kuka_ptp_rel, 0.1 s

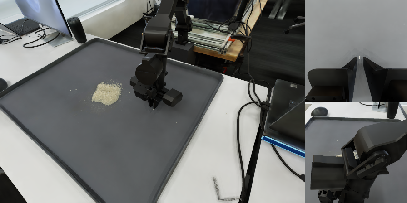R joints 17 140 122 -59 5 21, 508 139 27, 24 -1 -97, -8 -100 0, 13. Camera 791 367 457, -51 -42 -75, -56 82 -7

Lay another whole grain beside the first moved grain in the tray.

PTP_REL {A1 0.06, A2 -0.57, A3 -0.10, A4 -0.51, A5 0.01, A6 0.05}
GRIP(13.0)
